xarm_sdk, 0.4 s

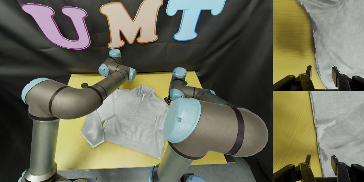R 531 -307 77, -1 -6 -100, -46 89 -5, 44. L 710 99 76, -5 3 -100, -100 7 5, 44. Camera 15 -21 901, 61 -3 -79, -4 -100 1
right.set_servo_cartesian([530.5, -307.2, 77.3, -177.4, -1.9, -152.8])
right.set_gripper_position(425)
left.set_servo_cartesian([710.0, 98.6, 76.4, 177.1, 1.4, -94.0])
left.set_gripper_position(425)

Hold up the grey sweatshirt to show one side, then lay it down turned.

right.set_servo_cartesian([536.6, -309.0, 74.0, -178.1, -1.5, -150.3])
right.set_gripper_position(422)
left.set_servo_cartesian([717.2, 97.8, 73.8, 178.2, 1.1, -91.6])
